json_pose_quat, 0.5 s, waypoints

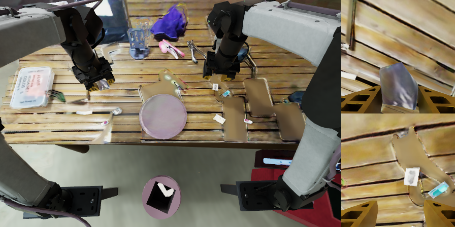R 386 -172 537, 0 2 -100, -15 -99 -2, 44. L 360 220 547, -1 0 -100, 45 -89 0, 33. Camera 49 1 1037, 37 -2 -93, -3 -100 1
{"right": {"position": [0.386, -0.172, 0.537], "rotation": [0.011, -0.997, 0.074, 0.000], "gripper": 0.044}, "left": {"position": [0.360, 0.220, 0.547], "rotation": [0.001, -0.973, -0.232, 0.005], "gripper": 0.033}}

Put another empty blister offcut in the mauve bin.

{"right": {"position": [0.391, -0.178, 0.534], "rotation": [-0.001, -0.996, 0.092, 0.005], "gripper": 0.043}, "left": {"rotation": [0.001, -0.973, -0.230, 0.007], "gripper": 0.032}}
